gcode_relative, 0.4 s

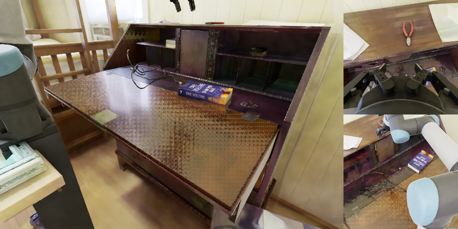R 671 -81 313, 44 -7 -90, -16 -99 0, 85. Camera -31 -644 271, 65 60 -47, 68 -74 0

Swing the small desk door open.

G91 G1 X2.6 Y16.1 Z-96.9 A-2.8 B-15.8 C0.4 S84.8
